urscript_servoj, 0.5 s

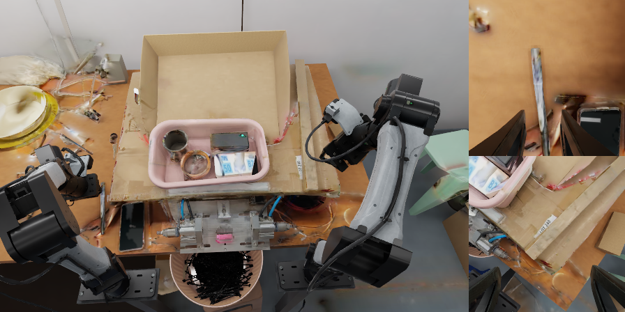R joints -27 72 93 -92 -25 -64, 227 -304 351, 44 25 -86, 63 -77 10, 89. L joints 30 89 47 -31 11 21, 282 392 90, 35 -3 -94, 11 -99 7, 35. Camera -178 -35 910, 57 -3 -82, -5 -100 0
servoj([-0.4675, 1.2625, 1.6171, -1.6129, -0.4378, -1.1200]) # right
rq_move(25) # right
servoj([0.5232, 1.5480, 0.8129, -0.5396, 0.1967, 0.3653]) # left
rq_move(163) # left

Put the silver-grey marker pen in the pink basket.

servoj([-0.4808, 1.2866, 1.5730, -1.6130, -0.4261, -1.1392]) # right
rq_move(24) # right
